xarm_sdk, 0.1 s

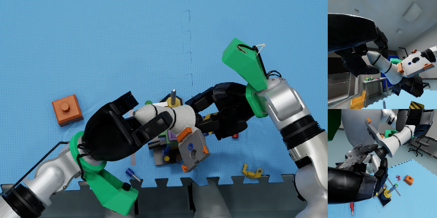R 288 -38 238, -56 80 20, 52 53 -67, 36, tips -3 59 135, -4 102 133, -43 38 56. L 289 24 295, 61 -67 -42, 16 63 -76, 37, tips 10 -63 134, 7 -106 135, -37 -38 67. Camera 79 29 1040, 29 -2 -96, -7 -100 0
right.set_servo_cartesian([287.9, -38.2, 238.5, -73.6, -45.6, 22.9])
right.set_gripper_position(292)
right.move_thumb(-3.4, 58.7, 135.3)
right.move_index(-3.9, 102.2, 132.7)
right.move_middle(-42.9, 38.4, 56.2)
left.set_servo_cartesian([288.9, 24.1, 295.2, -119.1, 29.6, -152.6])
left.set_gripper_position(304)
left.move_thumb(9.5, -63.4, 134.2)
left.move_index(7.4, -105.8, 135.2)
left.move_middle(-37.5, -37.6, 66.7)

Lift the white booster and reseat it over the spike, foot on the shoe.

right.set_servo_cartesian([288.8, -39.5, 241.1, -71.7, -43.9, 22.2])
right.set_gripper_position(0)
right.move_thumb(-3.3, 59.3, 135.2)
right.move_index(-3.8, 101.7, 132.6)
left.set_servo_cartesian([287.0, 23.0, 294.8, -119.2, 29.5, -153.3])
left.set_gripper_position(0)
left.move_thumb(9.6, -63.7, 134.0)
left.move_index(7.3, -106.2, 135.3)
